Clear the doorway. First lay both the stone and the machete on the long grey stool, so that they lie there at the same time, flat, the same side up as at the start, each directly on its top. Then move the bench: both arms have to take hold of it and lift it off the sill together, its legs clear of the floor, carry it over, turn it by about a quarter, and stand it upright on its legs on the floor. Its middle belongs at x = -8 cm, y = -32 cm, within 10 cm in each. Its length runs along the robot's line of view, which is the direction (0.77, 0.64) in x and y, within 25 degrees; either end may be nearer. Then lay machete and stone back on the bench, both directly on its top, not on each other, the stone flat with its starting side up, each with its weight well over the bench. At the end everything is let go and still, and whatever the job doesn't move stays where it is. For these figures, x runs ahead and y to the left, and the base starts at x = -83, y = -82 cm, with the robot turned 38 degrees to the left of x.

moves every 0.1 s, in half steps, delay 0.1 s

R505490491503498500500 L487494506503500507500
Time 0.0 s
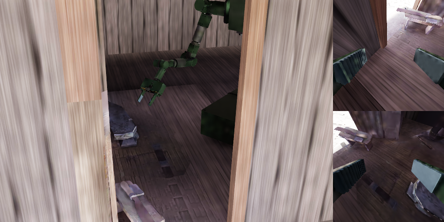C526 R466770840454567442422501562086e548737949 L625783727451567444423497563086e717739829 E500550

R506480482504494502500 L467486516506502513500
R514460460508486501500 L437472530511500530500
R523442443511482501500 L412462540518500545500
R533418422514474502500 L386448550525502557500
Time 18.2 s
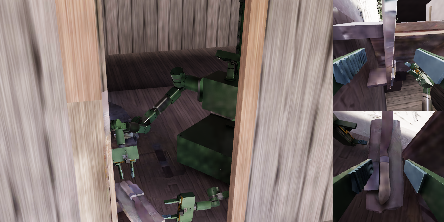C526 R451811694520578441413487453057e468794803 L498841669405488470510401508086e646827705 E500550

R500506500e500506500 L500504500e500508500
R500506500e499508498 L500506500e502510499
R500506500e499508498 L500506500e500512497
R500506500e500506500 L500506500e500508500
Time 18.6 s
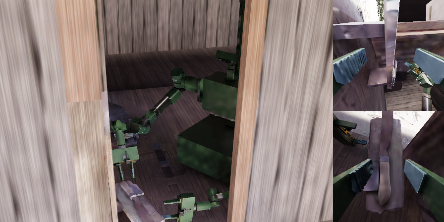C526 R451812694520578441413487453057e468795803 L498842669405488470510401508086e646828705 E500550

Re500502500 Le500502500
Re500502500 Le499502498
Re500502500 Le500502500
Re500502500 Le500502500
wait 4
R506508492493500495500
R511518485486498493500
R524540470470494483500
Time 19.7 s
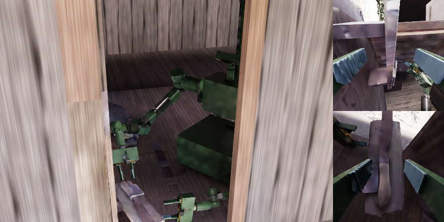C526 R451813693522576439413487453057e469797804 L498842669405488470510401508086e646828705 E500550

R536554455457494476500
R536570455458494475500
R534570456461494475500
R520558471477498485500
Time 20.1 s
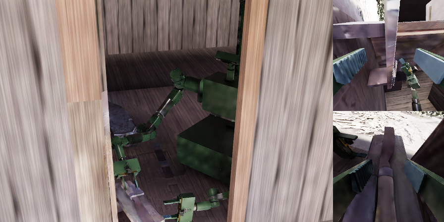C526 R457824685535551421413486452057e477807808 L498842669405488470510401508086e646828705 E500550

R509546485493500495500
R501530492
R501522494
R500510497500500500460
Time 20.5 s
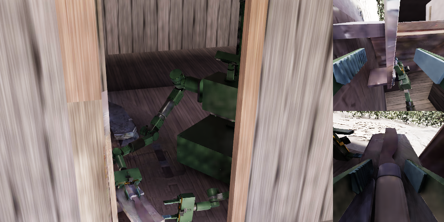C526 R459832681538544419413488453057e481810808 L498842669405488470510401508086e646828705 E500550

R500504500500500500460
R500502500500500500460
R500502500500500500463
R500502500500500500463
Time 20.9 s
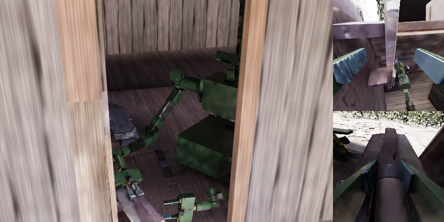C526 R459833681538544419413487453037e481809808 L498842669405488470510401508086e646828705 E500550

R500500500500500500463
R500488500499500498490
R500476500496500498490
R500454500492498496490
R502432499489498493490
R499442498491500495490
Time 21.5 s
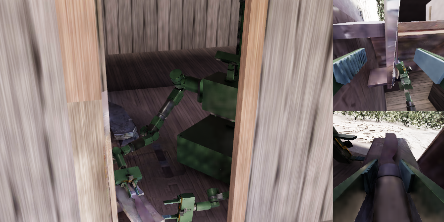C526 R460828682539541418413488452037e481810808 L498842669405488470510401508086e646828705 E500550

R499460498492500496490
R502482499
R502494499
hold
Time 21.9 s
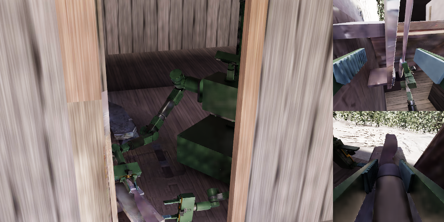C526 R459821682540537416413488453037e481809808 L498842669405488470510401508086e646828705 E500550

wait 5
R499500514502502499490
R494500528502504499490
R491504562502510499490
R489504587503514497490
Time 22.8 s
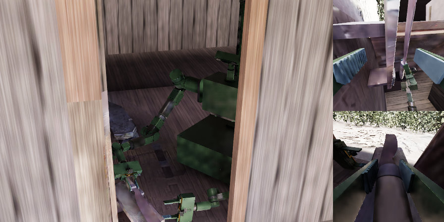C526 R460820685539536415412489455037e482813812 L498842669405488470510401508086e646828705 E500550

R486506618502518496490
R484508638503522495490
R480508646503522495490
R481510647502522496490
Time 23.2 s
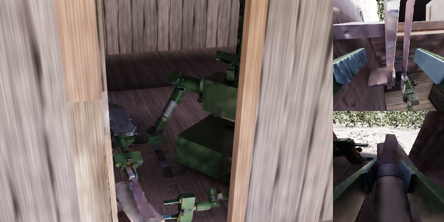C526 R456819711528537411406493468037e488826831 L498842669405488470510401508086e646828705 E500550

R481508647503524495490
R483506646505524496490
R480506646505524496490
R477506646503526495490
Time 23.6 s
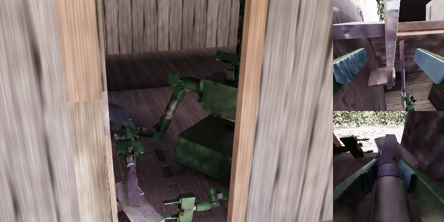C526 R452820741513538408401497485037e496834856 L498842669405488470510401508086e646828705 E500550

R476502644502528496490
R475500645503530497490
R472498645502530499490
R469498645502532499490
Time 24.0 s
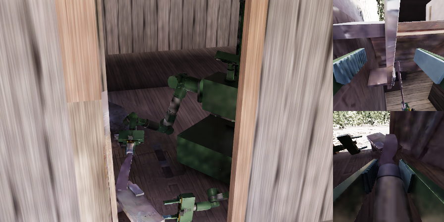C526 R446819772495539408400500506037e507836878 L498842669405488470510401508086e646828705 E500550

R466498644502536496490
R465496643500536497490e575478591
R462494643500538500490e579474583
R460492644503540500490
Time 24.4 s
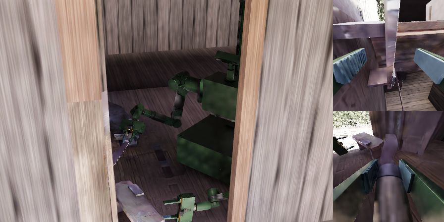C526 R438817802472539413405501531037e523832896 L498842669405488470510401508086e646828705 E500550

R459492642502544499490
R458492644500546500490
R458494644500552500490
R455494643500554500490
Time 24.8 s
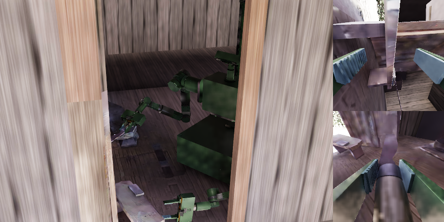C526 R431814828449540424417501556037e537828905 L498842669405488470510401508086e646828705 E500550

R454496642502558499490
R452498643502560499490
R451498642501564502490
R451498642501568502490
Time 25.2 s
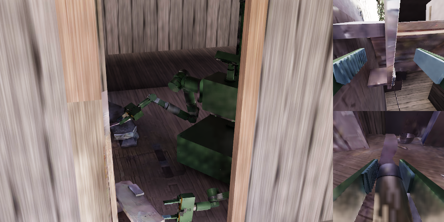C526 R420813863419541457454501589037e549828899 L497842669405488470510401508086e646828705 E500550

R451496642501572502490
R450496640501572502490
R448496639501572502490e410538400
R448496639500574500490e385530395
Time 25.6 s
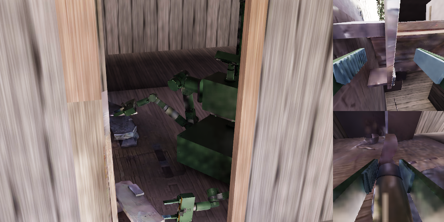C526 R410813893409541505505500600037e541834880 L497842669405488471510401508086e646828704 E500550

R454502639501574502490
R460512640501574502490
R474536635498574501490
R483552631498574501490
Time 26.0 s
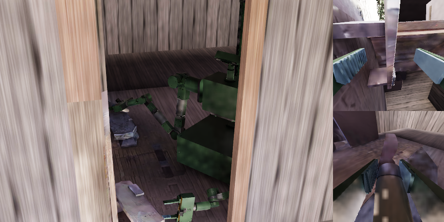C526 R401816923425540552557499582037e516836856 L497842669405488471510401508086e646828704 E500550

R494568619500568500490
R500574609502564499490
R500572570499542496490
R498566535496520495490
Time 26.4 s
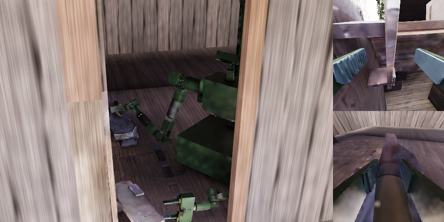C526 R401831947458541581589500546037e492828836 L497842669405488471510401508086e646828704 E500550

R500554516496508498490
R501542507496502498490
R500534503497500497490
R501528502497500497490
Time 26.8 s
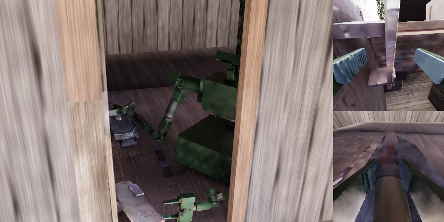C526 R400841950463544582591501541037e487826834 L497842669405488471510401508086e646828704 E500550

R501514502499500498521
R501504502499500498521
R500502500500500500516
hold
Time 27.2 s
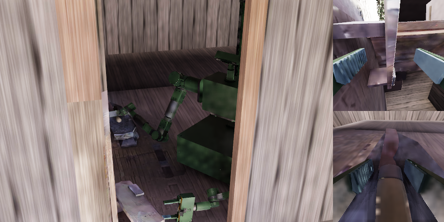C526 R400843950463545581591501541057e487826835 L497842669405488471510401508086e646828704 E500550

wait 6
R502488496495502497500
R504476492491500495500
R506450472486492493500
R507434452482486491500
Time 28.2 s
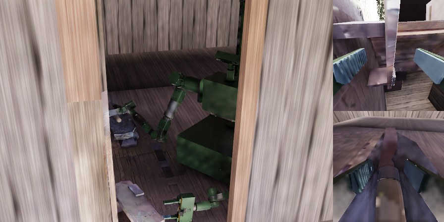C526 R401840949464550579591499542057e487826835 L497842669405488471510401508086e646828704 E500550

R500446409489460496500
R495468372498434501500
R498484354504426502507
R498486354506424501507
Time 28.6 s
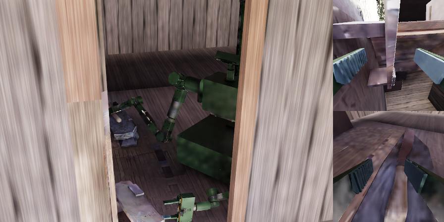C526 R400829928441554560571500570060e498830838 L497842669405488471510401508086e646828704 E500550

R500484352506424501505
R501484354506424501500
R507486354507424499500e579516608
R511486356507426499500e557508613
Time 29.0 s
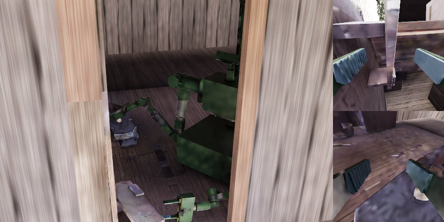C526 R400825896417552521522497597066e520837854 L497842669405488470510401508086e646828704 E500550

R517488357507428499505
R519488357510428500505
R525490357512430498500
R529492356510430497500
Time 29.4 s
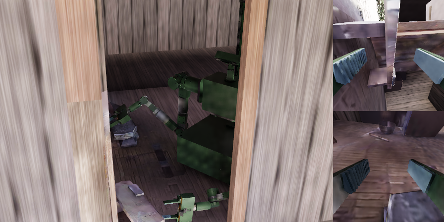C526 R403822865418553478469491595071e525837874 L497842669405488470510401508086e646828704 E500550

R535494357512432495500
R538496360513434494500e431486557
R544498362515436496500e418484545
R549498364515436496500
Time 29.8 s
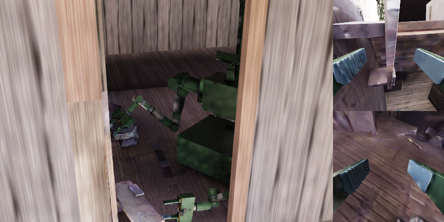C526 R411821834440559447427486567071e514835885 L497842669405488471510401508086e646828704 E500550

R549498364515438496500
R546496364516442497500
R547496362516446497500
R547496362513448497500
